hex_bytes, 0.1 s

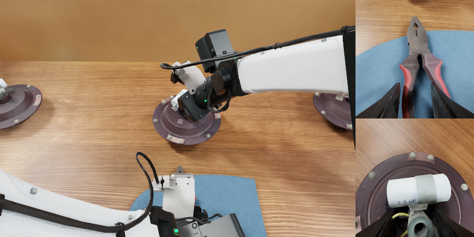R 18 443 440, -42 79 44, 69 -3 72, 39. L -2 497 190, 3 74 67, 100 -3 -1, 37. Camera 531, -1 74 67, 100 1 0

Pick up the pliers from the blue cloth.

800800800800800800B427FB8028058008008009C0
